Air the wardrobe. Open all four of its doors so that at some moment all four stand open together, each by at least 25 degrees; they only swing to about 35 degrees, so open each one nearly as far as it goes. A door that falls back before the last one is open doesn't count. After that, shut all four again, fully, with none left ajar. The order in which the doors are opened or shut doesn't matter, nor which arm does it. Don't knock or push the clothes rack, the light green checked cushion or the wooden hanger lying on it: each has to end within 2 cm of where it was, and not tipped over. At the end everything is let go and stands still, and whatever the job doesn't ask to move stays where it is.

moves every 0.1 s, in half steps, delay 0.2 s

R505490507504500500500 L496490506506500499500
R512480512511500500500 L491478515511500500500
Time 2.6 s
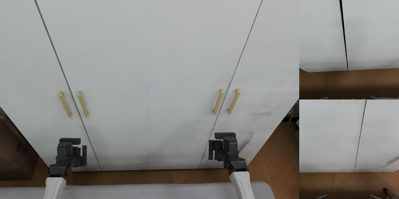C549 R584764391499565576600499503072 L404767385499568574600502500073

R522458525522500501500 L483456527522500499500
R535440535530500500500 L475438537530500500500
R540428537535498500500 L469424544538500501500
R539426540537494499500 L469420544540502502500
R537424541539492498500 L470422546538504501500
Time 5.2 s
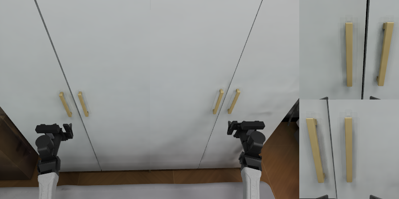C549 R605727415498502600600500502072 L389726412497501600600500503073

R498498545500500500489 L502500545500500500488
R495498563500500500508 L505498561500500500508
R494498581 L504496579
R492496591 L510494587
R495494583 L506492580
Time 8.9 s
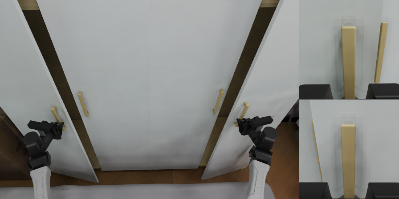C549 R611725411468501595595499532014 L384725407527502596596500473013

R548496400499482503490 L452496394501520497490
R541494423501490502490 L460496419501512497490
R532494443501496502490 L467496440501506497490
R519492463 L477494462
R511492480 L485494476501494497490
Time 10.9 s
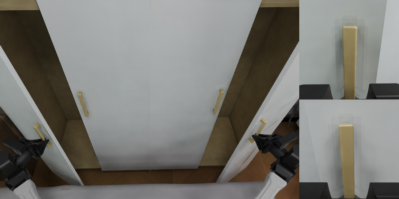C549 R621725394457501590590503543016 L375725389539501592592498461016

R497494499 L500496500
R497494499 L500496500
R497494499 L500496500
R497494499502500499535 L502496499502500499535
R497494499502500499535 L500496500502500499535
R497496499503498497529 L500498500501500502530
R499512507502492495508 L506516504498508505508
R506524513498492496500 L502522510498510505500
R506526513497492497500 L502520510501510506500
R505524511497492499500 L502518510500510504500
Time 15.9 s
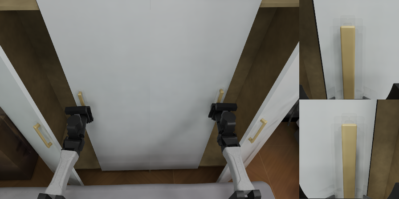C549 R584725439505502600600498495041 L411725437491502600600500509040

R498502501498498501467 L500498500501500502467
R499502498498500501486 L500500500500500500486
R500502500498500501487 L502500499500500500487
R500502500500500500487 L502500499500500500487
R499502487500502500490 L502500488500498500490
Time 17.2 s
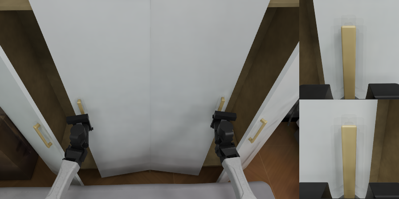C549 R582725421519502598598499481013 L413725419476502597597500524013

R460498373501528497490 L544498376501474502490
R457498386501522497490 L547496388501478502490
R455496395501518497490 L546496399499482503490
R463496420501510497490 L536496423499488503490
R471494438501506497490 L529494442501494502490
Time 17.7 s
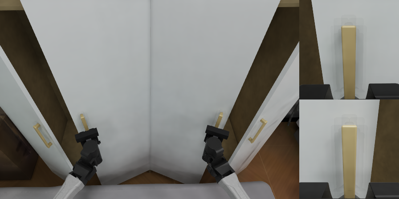C549 R574725399540502592592499460013 L422725398457502590590500543013

R481494462 L518494462
R489494474502494495490 L510494474
R492494482500492496490 L505494481502506504490
R493494483500490496490 L504494483502506504490
R493492483500490496490 L504494483500508504490
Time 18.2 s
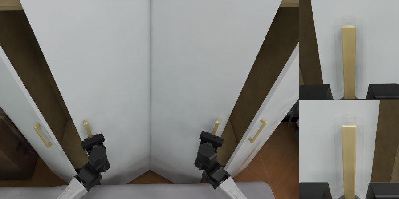C549 R571725394545502589589499455013 L425725393452501588588500548013

R493492483500490496490 L503494486499506503490
R494494487500492496490 L500494489
R498494490500494496490 L497494493
R500494496 L496494495
R501494497 L494494496
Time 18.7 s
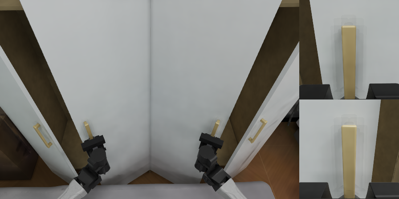C549 R570725392542501591591499458013 L426725392454501589589501546013

R504494498 L494494496
R504494498 L494494496
R504494498 L494494496
R504494498 L495496498
R504494498 L495494498
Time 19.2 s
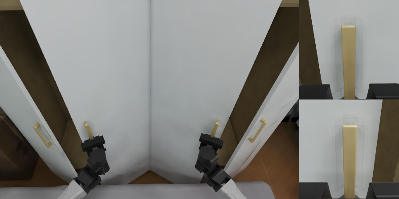C549 R570725392541501591591497459014 L426725391455501589589501545013

R504494498 L495496498
R504494498 L495496498
R502494499 L497496497
R502496499 L497496499
R502496499 L497496499
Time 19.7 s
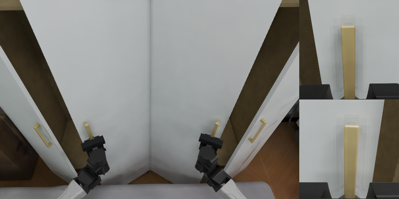C549 R570725392541501591591496459014 L426725391456501590590502544014

R502496499 L497496499
R502496499 L497496499
R502496499 L497496499
R502496499 L497496499
R502496499 L497496499
R502496499 L497496499
R508496508501498502490 L491496508502502499490
R514496518501496502490 L484496518502504499490
R524496540501488502490 L475496537502510499490
R533496560501484502490 L464496557502514499490
R540496581501480502490 L455496578501520497490
R542496597501478502490 L451496593503522497490
R542496611501478502490 L452496606503522497490
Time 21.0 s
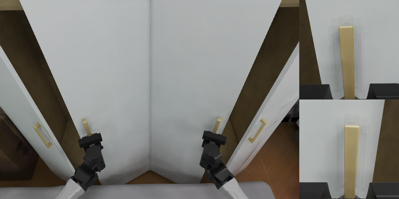C549 R575725401531502595595496469014 L422725400465501594594503535014

R538498619502478504490 L454496614501520497490
R532498619500478504490 L457496621502518495490
R526498620500476504490 L463496625502520495490
R520500611501478506490 L471498619504520494490
R513500606501478506490 L480498614504518494490
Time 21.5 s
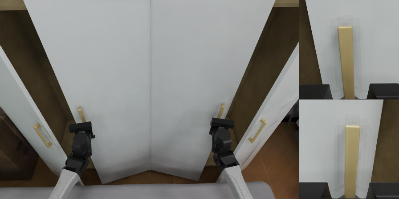C549 R582725420518503598598496482014 L414725417479503598598504521014

R509500590501482506490 L486498598504516494490
R505502581501486506490 L490498587503514492490
R503502562501490506490 L495498570503512492490
R502502549501494506490 L498498560503508492490
R502502534501496506490 L499498544504504494490
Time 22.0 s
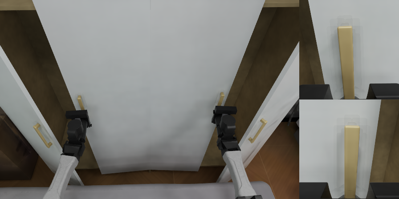C549 R584725436506503600600496494014 L411725432490504599599504510014

R502502525501500506490 L500498535504502494490
R504502518501500506490 L500498530504500494490
R504502518501500506490 L500498530504500494490
R504502518501500506490 L499498529504500494490
R504502518501500506490 L499498529504500494490
R502504514501502506490 L501500523504500494490
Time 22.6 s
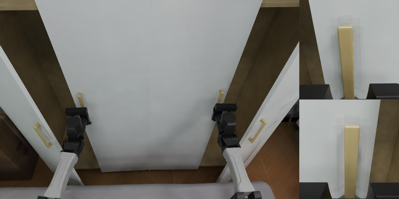C549 R584725438504503600600496496014 L411725434490504599599504509014

R502504510501502506490 L502500514504500494490
R502504506501502506490 L501500508501500493490
R502504506501502506490 L501500508501500493490
R502504506501502506490 L501500508502500495490
R502504506501502506490 L503500507502500495490
R502504506501502506490 L503500507501500493490
R502504506501502506490 L503500507502500495490
R502504506501502506490 L501500508502500495490
R502504506501502506490 L503500507502500495490
R502504506501502506490 L503500507502500495490
R502504506501502506490 L501500508502500495490
R502504506501502506535 L503500507502500495534
R502504506501502506535 L503500507502500495534
R501506506499502507530 L502504506501500493530
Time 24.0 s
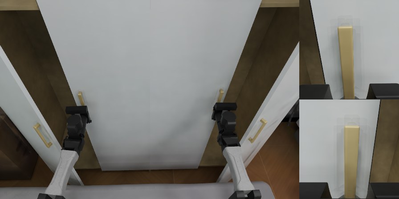C549 R584722439504499600600496496028 L411722437491499600599503509029

R500542504488502507509 L502548504486502493508
R501554506483502507500 L502562504482502493500
R501548506488502507500 L502556506484500494500
R499542507490502507500 L502548506489500496500
R501536506491502504500 L502538506492500497500
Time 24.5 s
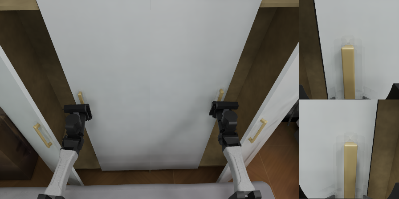C549 R584720439504499600600497496049 L411721437490498600600502510048

R501526506494502502500 L503524503
R500516489 L504506489
R499510477 L505504476
R498496444 L508498444
R495470413506500499500 L510474413
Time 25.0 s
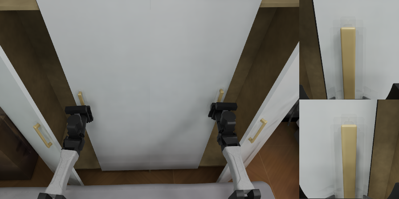C549 R584730439505507600600499495049 L411730436490506599600501510048

R496444375513500499500 L508446377513500499500
R496432356515498500500 L512436357515502500500
R496444351513496501500 L510446352513504499500
R499458357511494500500 L507464355509504500500
R503472361508488499500 L499478361506508499500
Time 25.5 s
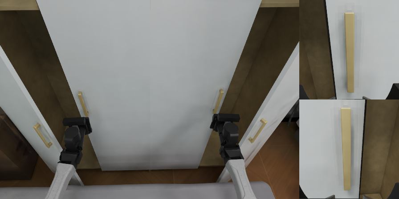C549 R585727416505505600600499495049 L412727413492504600600501508048

R507478366506484499500 L495484363504512500500
R523476372508476499500 L475482371506518499500
R537474379509472500500 L460478378509524500500
R550478395508466499500 L437480396507528501500
R549482411508458499500 L437486410505536502500
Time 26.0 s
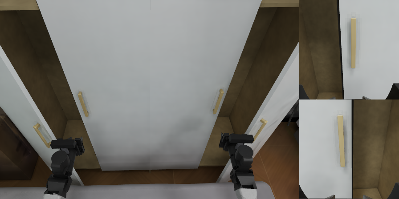C549 R596725390503504600600500497049 L402726386495503600600500505048

R551490432506452498500 L436492432504544500500
R546496445501444497500 L446500445501554502500
R545496467501436497500 L449502468501562502500
R548488481505434496500 L451496482501568502500
R533474505508432492500 L464494507501570502500
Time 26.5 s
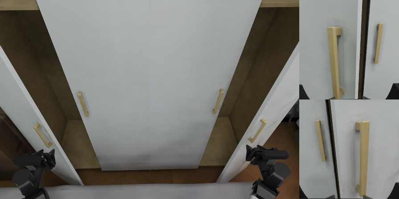C549 R619726379494503600600504506049 L377724374501500600600500499048

R517472519506432493500 L479480522505568507500
R484464538509446490500 L517466539508556509500
R468464547508462488500 L534458548510540513500
R449466544507476491500 L549460546507524512500
R445464539508484488500 L552464545507514510500
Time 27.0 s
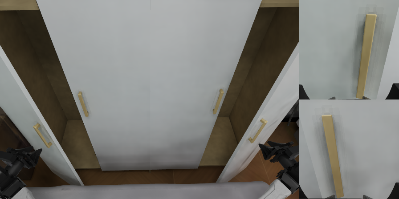C549 R629728387464501593593507536049 L367729382532502595595494468048

R457468527508494488500 L540468533508506509500
R472468521508500488500 L526470526508500509500
R488468512509502490500 L511472515506496508500
R493468505510502487500 L506476508506496508500
R496468500510502487500 L502474506506496508500
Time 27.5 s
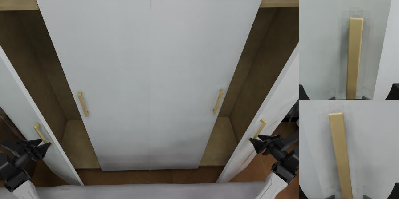C549 R621728393457502590590508543049 L375728388540502592592495460048

R493468499510500489500 L504472505508498509500
R491468500509498490500 L506472504508500509500
R490470498509498490500 L506472504508500509500
R490474498507498491500 L505474502506500508500
R494480496506500493500 L503478501505500507500
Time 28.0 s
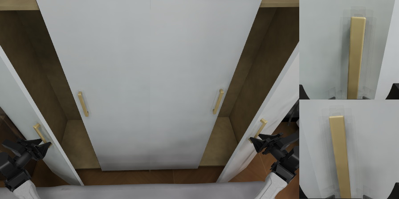C549 R622726394457501590590504543049 L375727389539501592592496461048

R494486496504500494500 L502488499
R497490497
R497490497
R497492497
R497496497
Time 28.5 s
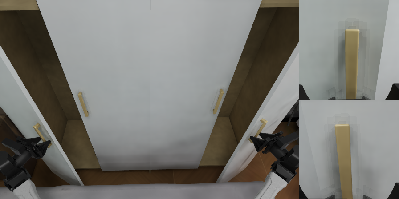C549 R621724394457500590590502543049 L375724389539501592592499461048

hold
hold
hold
hold
R500502500500500500460 L502500499500500500460
R500502500500500500460 L502500499500500500460
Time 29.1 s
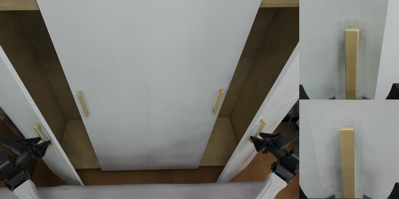C549 R621724393457500590590501543049 L375724389539501592592499461048

R500502500500500500467 L502500499500500500467
R500502500499500503486 L496500500500498500486
R500502500499500503486 L496500500499498498486
R500502500499500503486 L496500500499498498486
R495502509499502503490 L502500510499494498490
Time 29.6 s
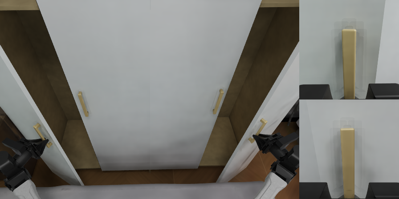C549 R621724393457500590590500543014 L375724389540501592592500460014

R488502518499506503490 L509500520499492498490
R476502539499512503490 L520500541499486498490
R466500556499518503490 L530500559499480498490
R459502577499526503490 L536500578499474498490
R459502587499530503490 L537500591499470498490
R463502597499532503490 L533500601499470498490
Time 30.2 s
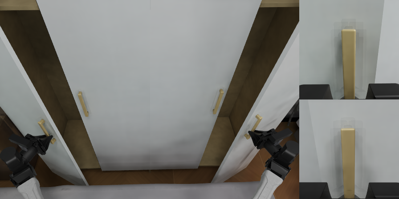C549 R614724404465501594594499535014 L381724399530501596596500470014

R466502602499532503490 L532500608499470498490
R469502609497530503490 L527500613499470498490
R473502614499528503490 L523502614499470498490
R482504608499526503490 L516502607501474497490
R488504599499526503490 L511502600502476499490
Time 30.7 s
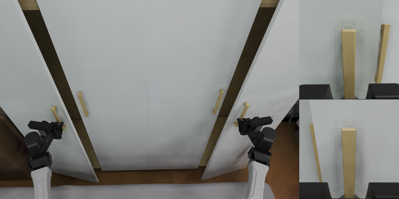C549 R607724422484502599599499516013 L387724418512502599599500488013

R493504584499522503490 L505502583500480500490
R497506573499520503490 L502502571500482500490
R501506556499512503490 L502502554500488500490
R502506545499508503490 L500502541500494500490
R504506529 L500502526
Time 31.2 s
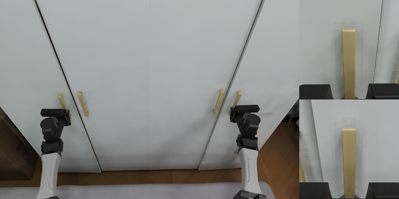C549 R604724437497502600600499503013 L388724434498502600600500502013

R504506518 L503502516
R503506516 L503502512
R503506516 L503502512
R503506516 L504502514
R503506516 L503502512
R502506514 L503502512
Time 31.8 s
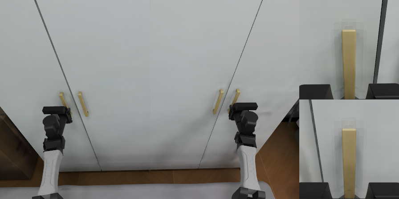C549 R604724439498503600600499502013 L389725436497502600600500503013

R502506514 L503504512
R502508514 L503502512
R502506514 L503504512
R502506514 L503502512
R502506514 L503504512
R502506514 L503502512
R502506514501500502540 L503504512502502499540
R502506514501500502540 L503504512502502499540
R501508513501500502540 L502506510500502500540
R500518504496500502534 L503510503497502499534
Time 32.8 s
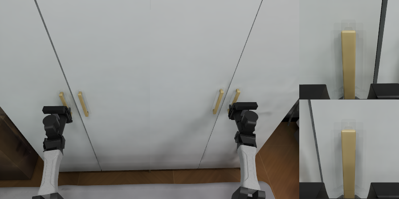C549 R605722441498500600600499502049 L388724437497500600600501503049

R501516502496500500516 L503506501497500499516
R500514500496500500508 L498508501498500501509
R500512500 L491508504
R500512500 L491506504
R500512500 L493508503
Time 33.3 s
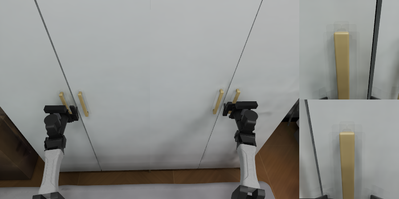C549 R605723441498501600600500502075 L391724437498501600600500502074

R500510500 L493506503
R500510500 L493508503
R501508487 L493506488
R501506471 L494508472
R503506436 L495508439
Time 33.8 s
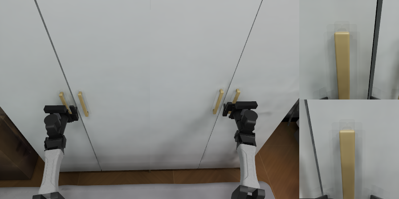C549 R604724441498502600600500502075 L391724437498501600600500502074

R502484399 L497510403
R497454373512498497500 L504492374
R504438363515498495500 L513470359506502499500
R500448384514498496500 L516468375507504501500
R497470412510496498500 L518484401
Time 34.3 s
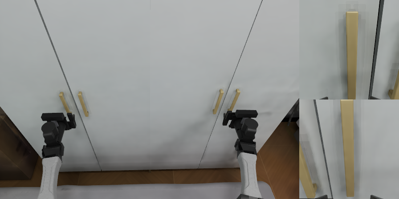C549 R605729425500506600600501500075 L388727423495503600600500505074

R495490448504494498500 L519504439
R498498470 L517520464495504498500
R496496482 L515522478495504498500
R497490484 L515516478497504497500
R497490484 L514510477
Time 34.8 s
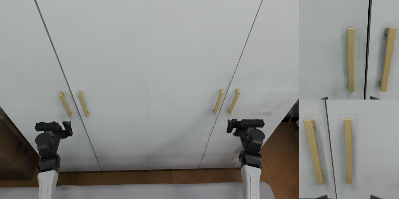C549 R605726416499503600600500501075 L388724414495500600600501505074

R497488484 L514510477
R498488486 L514504481
R497486488 L510496487
R499492492 L508498492
L506502498
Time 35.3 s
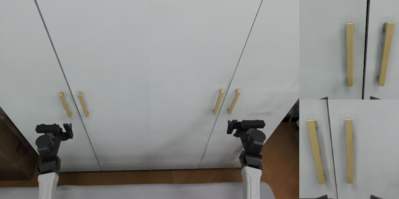C549 R605725415498502600600500502075 L389725411496501600600501504074

L503506501
R501504502 L503504501
hold
hold
hold
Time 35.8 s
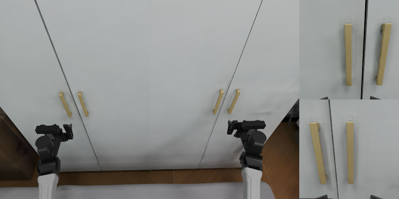C549 R604724414497502600600500503075 L389725411497501600600500503074

hold
hold
hold
hold
hold
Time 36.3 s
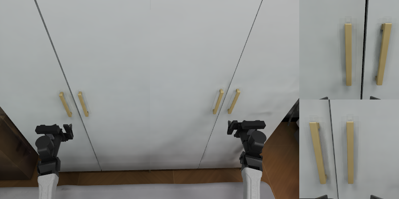C549 R604724414497502600600500503075 L389725411497501600600500503074

hold
hold
hold
hold
hold
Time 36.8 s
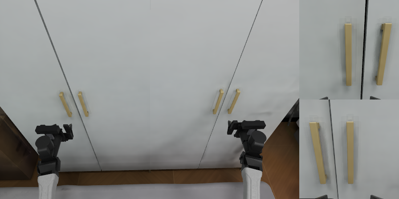C549 R604724414497502600600500503075 L389725411497501600600500503074

hold
hold
hold
hold
hold
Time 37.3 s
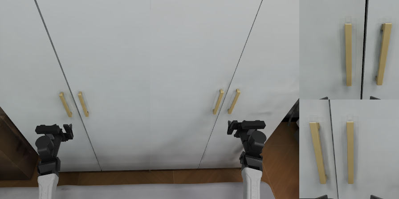C549 R604724414497502600600500503075 L389725411497501600600500503074

done
